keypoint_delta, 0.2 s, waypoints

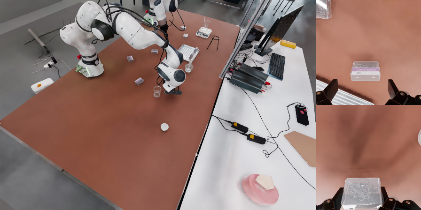R 163 813 810, 1 80 60, -100 0 2, 66. L 149 776 1393, 34 94 5, -14 0 99, 90. Camera 860, 6 81 59, 100 -7 0

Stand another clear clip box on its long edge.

R500514501460500501539500499 L508526503499501500498500500
